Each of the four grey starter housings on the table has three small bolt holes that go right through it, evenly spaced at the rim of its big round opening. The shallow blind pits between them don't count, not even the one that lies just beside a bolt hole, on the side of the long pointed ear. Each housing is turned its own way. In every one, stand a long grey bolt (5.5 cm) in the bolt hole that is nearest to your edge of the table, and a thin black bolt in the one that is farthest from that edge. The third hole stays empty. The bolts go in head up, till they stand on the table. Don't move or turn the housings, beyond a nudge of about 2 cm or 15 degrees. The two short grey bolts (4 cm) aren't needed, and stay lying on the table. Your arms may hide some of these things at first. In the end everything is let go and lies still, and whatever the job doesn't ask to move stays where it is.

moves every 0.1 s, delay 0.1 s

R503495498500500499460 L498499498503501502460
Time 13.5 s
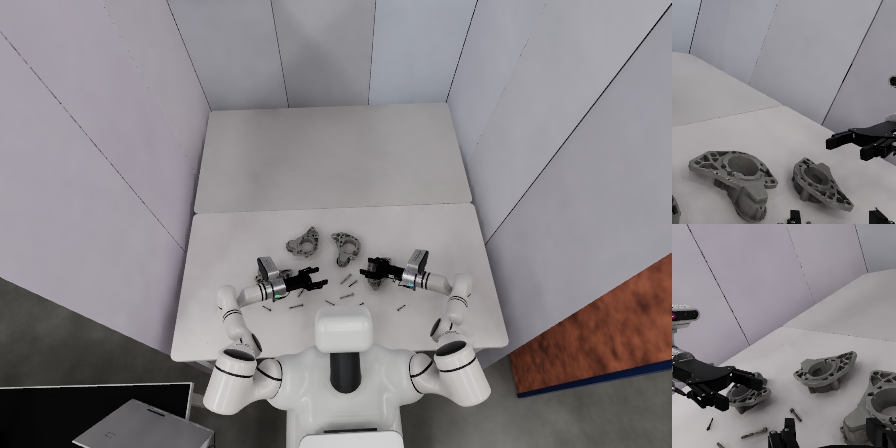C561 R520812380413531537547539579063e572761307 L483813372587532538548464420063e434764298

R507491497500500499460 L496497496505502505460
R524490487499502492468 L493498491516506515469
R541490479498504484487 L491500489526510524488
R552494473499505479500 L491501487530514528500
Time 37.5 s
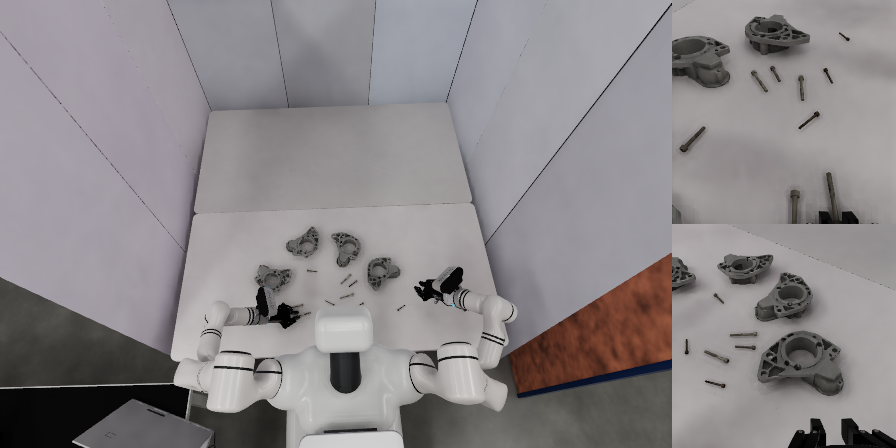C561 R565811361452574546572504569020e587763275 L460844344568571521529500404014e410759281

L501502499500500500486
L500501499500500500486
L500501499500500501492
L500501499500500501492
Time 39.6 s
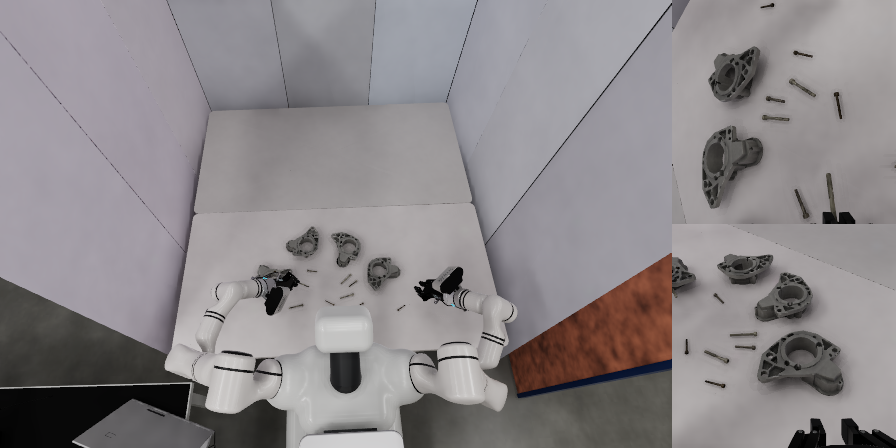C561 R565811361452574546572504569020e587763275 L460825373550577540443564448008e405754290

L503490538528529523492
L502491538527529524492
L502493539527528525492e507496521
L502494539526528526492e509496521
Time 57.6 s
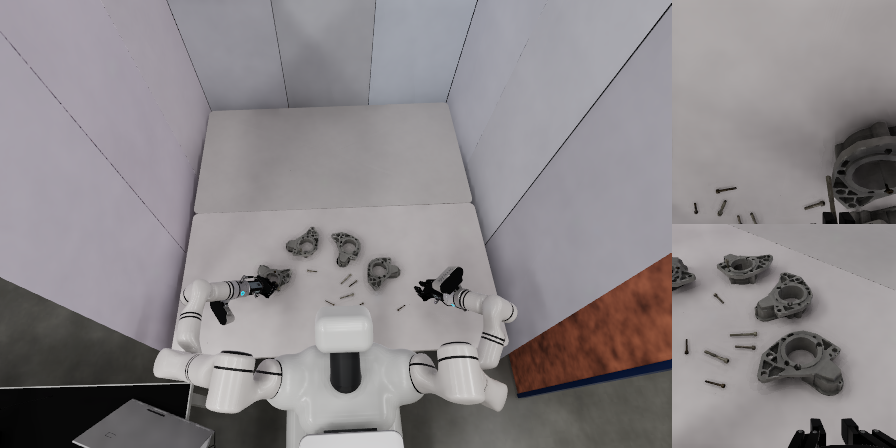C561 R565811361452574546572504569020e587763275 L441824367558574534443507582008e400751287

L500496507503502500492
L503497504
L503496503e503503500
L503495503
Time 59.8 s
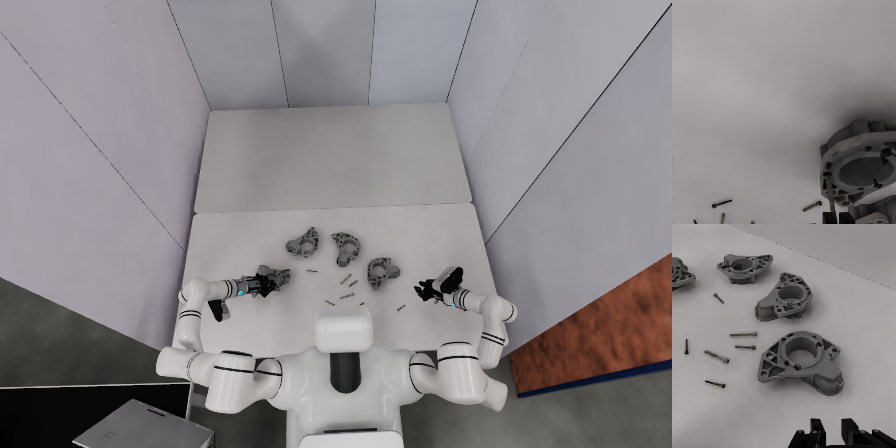C561 R565811361452574546572504569020e587763275 L440825368558574535447501585008e401751288

L500502501
L500502500
L500502500
L500502500
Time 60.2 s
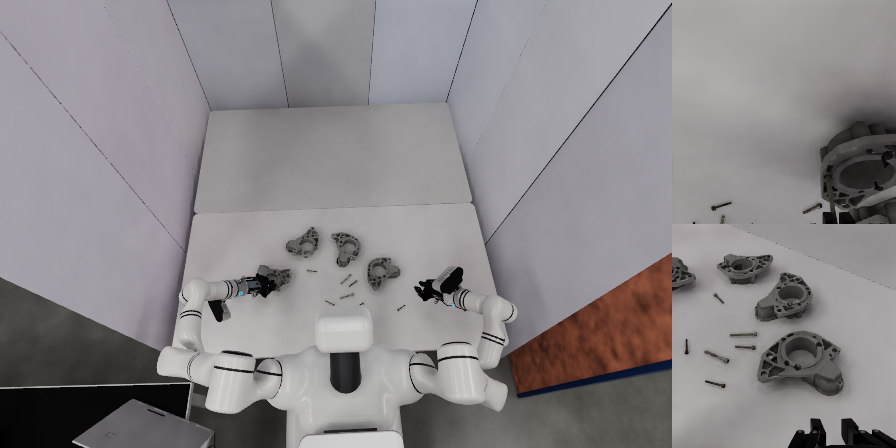C561 R565811361452574546572504569020e587763275 L440826368558574535447501585008e401751289

L500502501
L500502501
L500502501
hold
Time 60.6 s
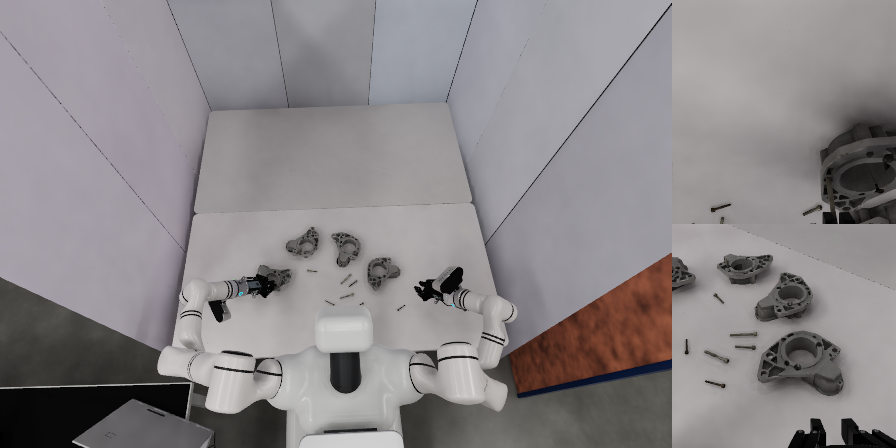C561 R565811361452574546572504569020e587763275 L440826368558574535447501585008e401752289

L500501500
L500501500
L500502500
L500502501
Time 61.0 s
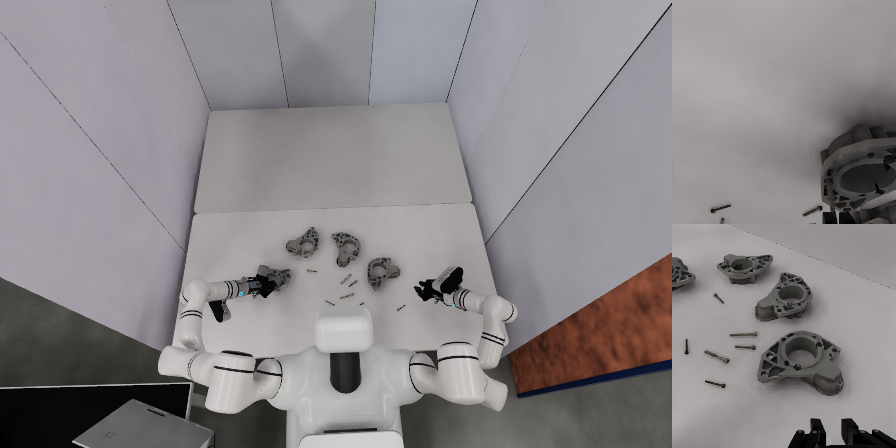C561 R565811361452574546572504569020e587763275 L440827368558573535447501585008e401752289

L500502501
hold
L501501500
L500501500
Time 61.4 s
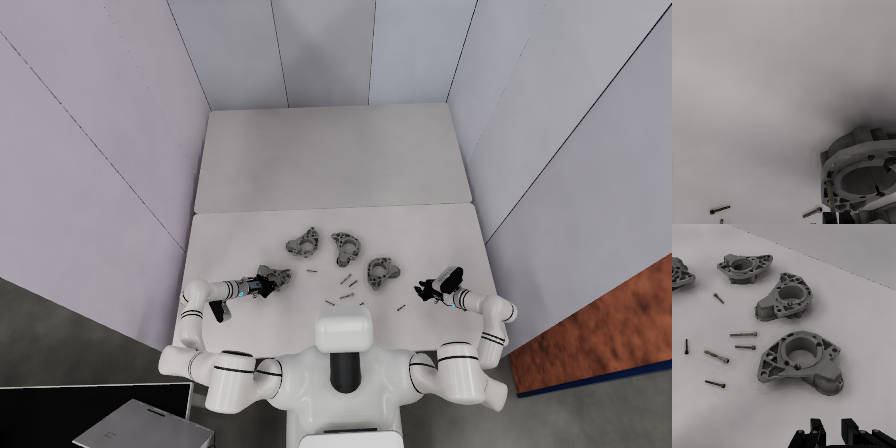C561 R565811361452574546572504569020e587763275 L440827369558573535447501585008e402752289

L500502500
L500503500
L500503500
L499503500
L499505500
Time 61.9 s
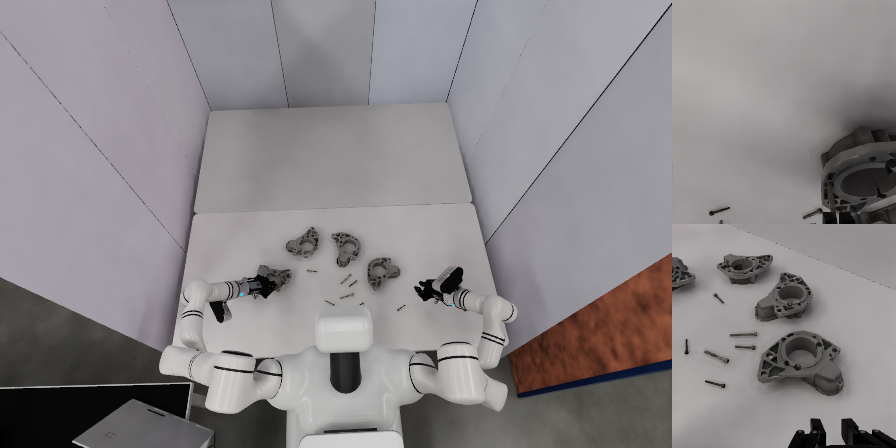C561 R565811361452574546572504569020e587763275 L440828369558573535447501585008e402752289

L500506500
L500507500
L501507501
L501504501
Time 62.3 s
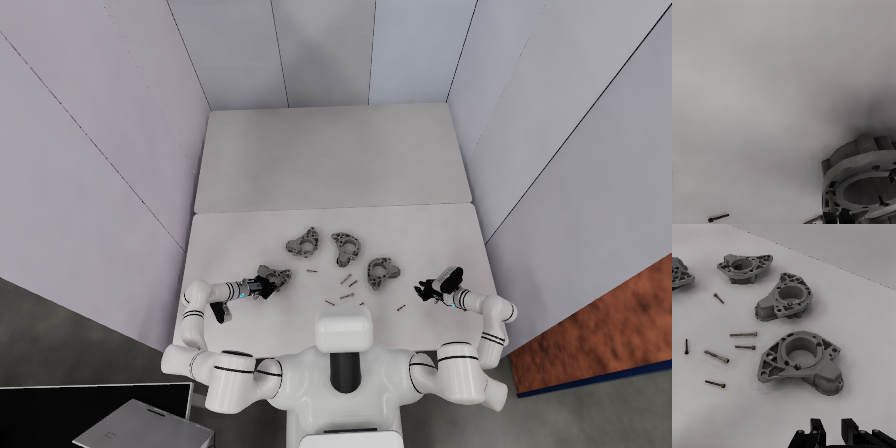C561 R565811361452574546572504569020e587763275 L440831368558574535447501585008e403753290

L501504501
L500506500
L500504500
L501503501
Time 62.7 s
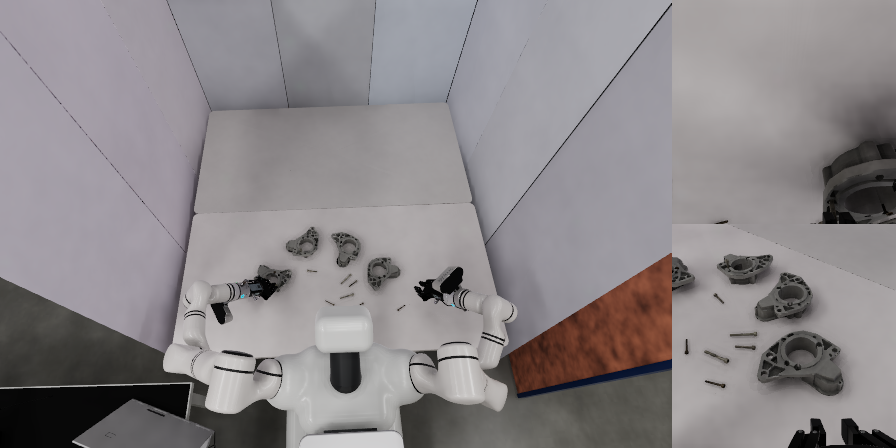C561 R565811361452574546572504569020e587763275 L440833368558574535447501585008e404753291

L501504501
L500502501501500500514
L500500501501500500512
L500500501500499500510
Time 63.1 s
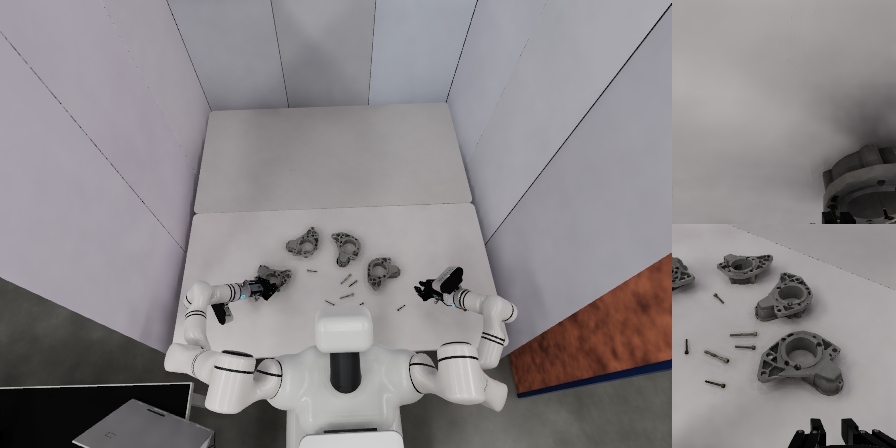C561 R565811361452574546572504569020e587763275 L440833369558573536448500585018e404753291

hold
hold
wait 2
L499494497
L499488495
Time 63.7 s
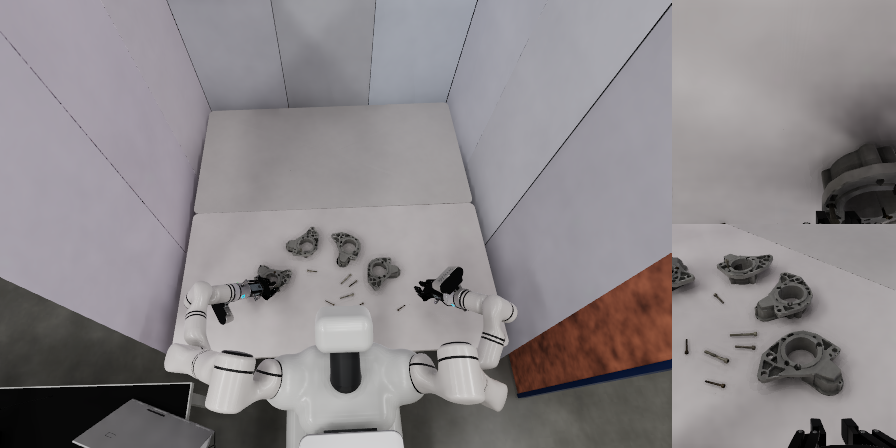C561 R565811361452574546572504569020e587763275 L440833369558573536447500585019e403753289

L513480488502507508500
L528475481503513515500
L543477482506520521500
L545487483506524526500
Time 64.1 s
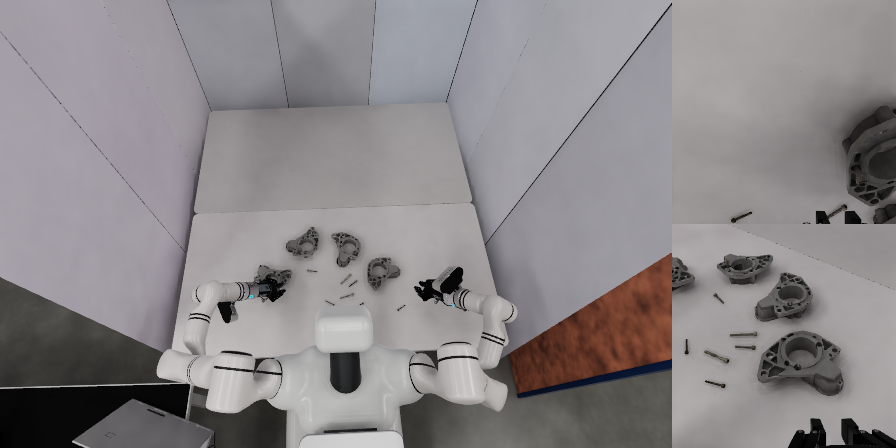C561 R565811361452574546572504569020e587763275 L451825362548582529460491591019e402752290

L552491486504529526500
L553492489503530525500
L557496490501531523500
L559499490499531522500
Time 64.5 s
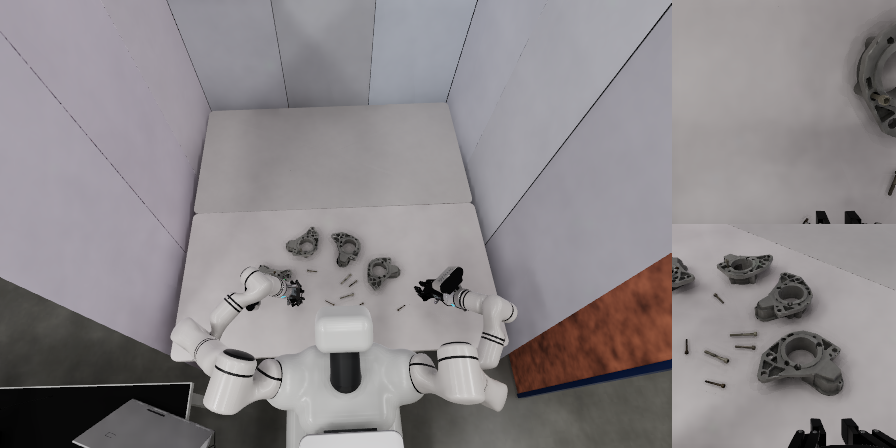C561 R565811361452574546572504569020e587763275 L471824355525596515505484599019e413749308

L560504490496530520500
L562507488495529518500
L555515488495521513500
L547521488496514508500
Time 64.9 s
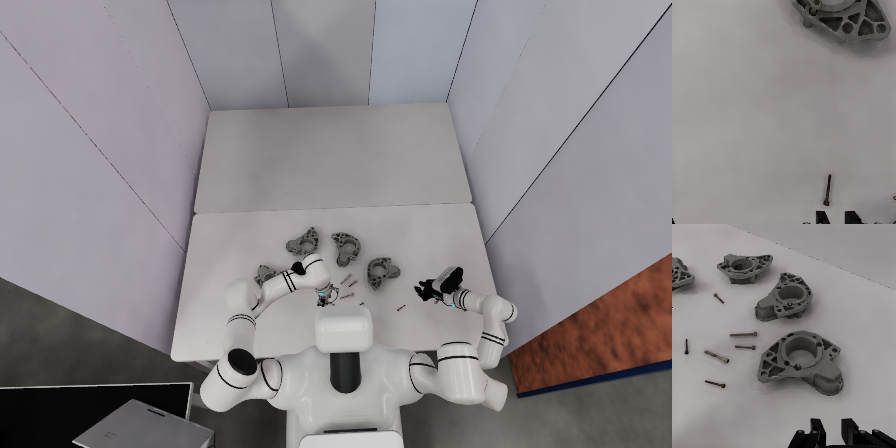C561 R565811361452574546572504569020e587763275 L493828352503600502543497590019e440744326

L526519492498507504500
L513512495e515494502
L502506499e502494504
L500500503
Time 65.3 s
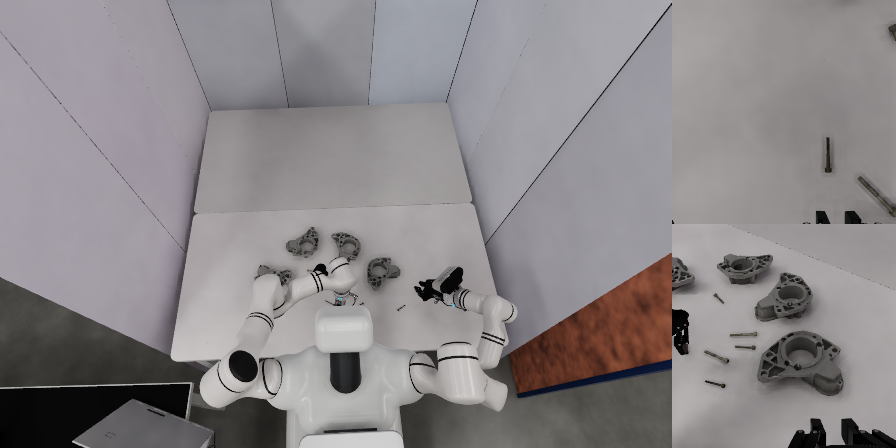C561 R565811361452574546572504569020e587763275 L500834349500600499549500587019e453742327

L498499504
L499499502
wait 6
L495502503
L490504506
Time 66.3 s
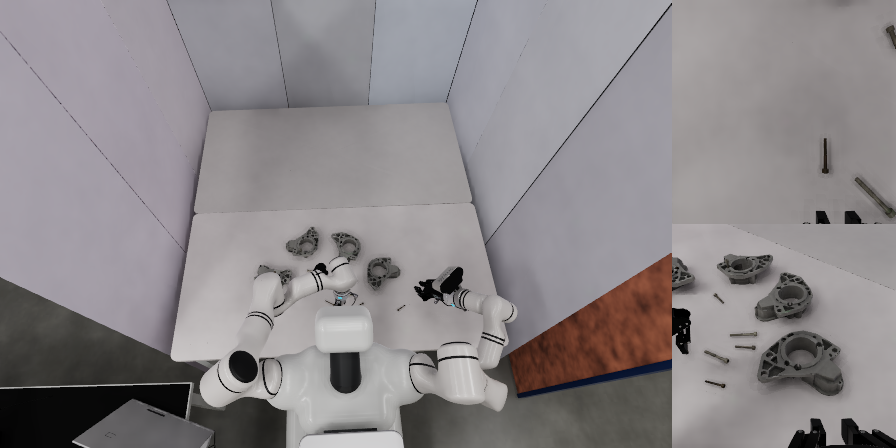C561 R565811361452574546572504569020e587763275 L499834351500600500549500587019e453741327

L486511508
L486515508
L488514506e494499502
L492513504e497497502
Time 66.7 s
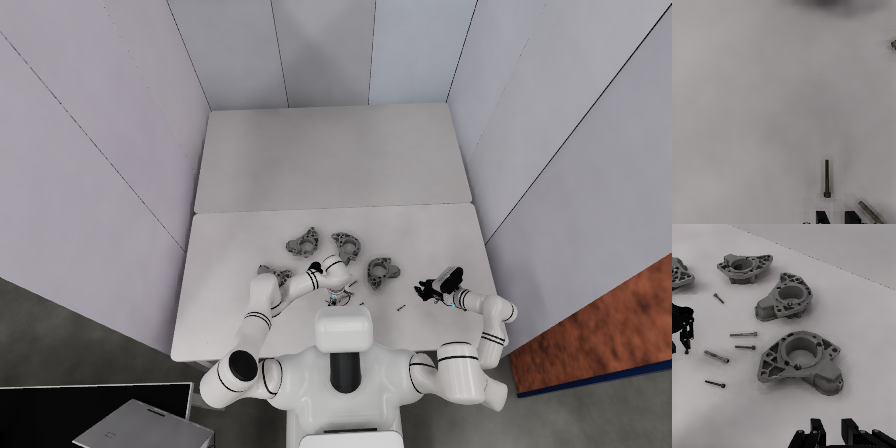C561 R565811361452574546572504569020e587763275 L494839353500600500549500587019e451742327

L496510503
L498509502
L500506499
L501506498
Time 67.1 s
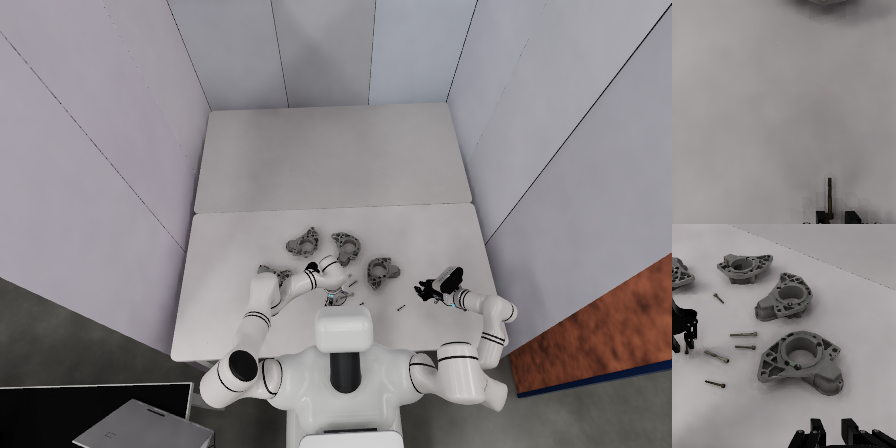C561 R565811361452574546572504569020e587763275 L492842355500600500548500588019e451742327

L501507498
L501506498
L501505498e502496502
L501505498e502495503
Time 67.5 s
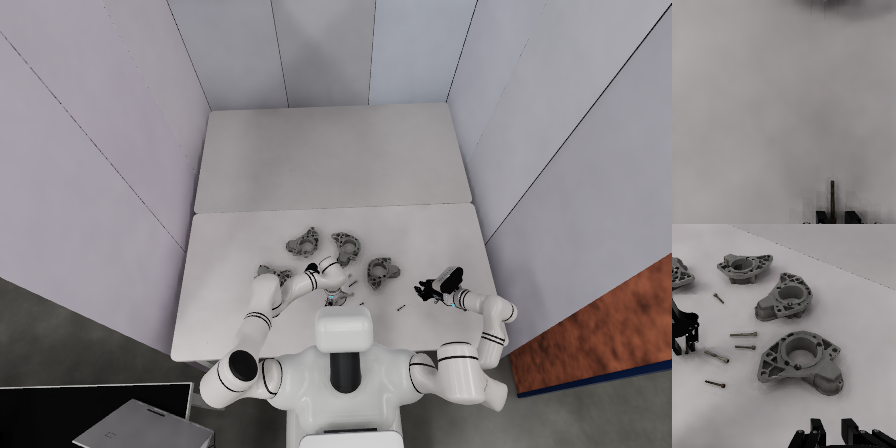C561 R565811361452574546572504569020e587763275 L492845354500600500548500588019e451742327

L502503501500500499492
L501502502500500500492
L500502500500500500495
L502502498
